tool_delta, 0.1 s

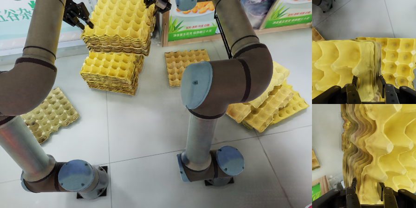R -34 555 846, -46 83 31, -86 -51 9, 40. L -325 554 730, 50 87 -6, -86 50 10, 40. Camera 962, -1 87 50, 100 1 0

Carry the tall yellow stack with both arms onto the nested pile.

R509508513500500501460 L502517499500501501461
